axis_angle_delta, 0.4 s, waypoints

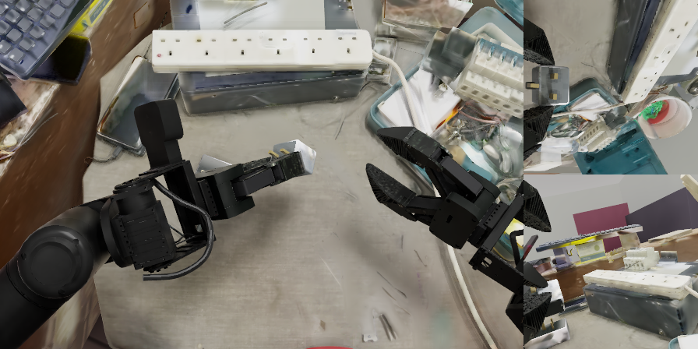R 418 -198 212, 65 73 -21, -29 -1 -96, 71. L 425 -99 149, 49 -69 -53, -11 -65 75, 46. Camera 148 -1 933, 31 -8 -95, -3 -100 7

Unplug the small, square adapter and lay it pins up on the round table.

right position: -0.1 -0.3 0.0; rotation: -0.84 0.28 -0.46 0.2; gripper: 7.2
left position: -1.1 -0.7 -2.8; rotation: 0.82 -0.41 -0.41 24.6; gripper: 0.0
